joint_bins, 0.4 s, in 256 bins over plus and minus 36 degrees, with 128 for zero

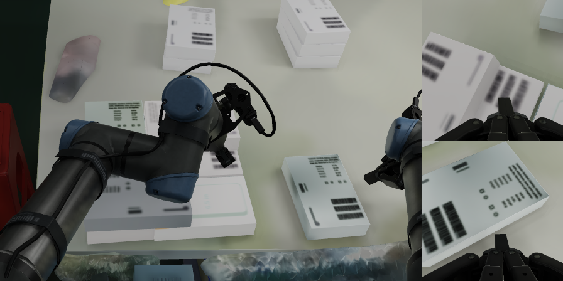R joints -110 -140 -51 -77 126 -86, 776 -519 66, 23 54 -81, 91 -41 -1, 0. L joints -108 -140 -53 -43 81 42, 835 -198 94, 46 -33 -82, -83 -48 -28, 1. Camera 6 0 924, 71 -15 -69, -11 -99 11

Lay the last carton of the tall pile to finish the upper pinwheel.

128 128 128 128 128 128 0 94 117 138 135 160 125 1
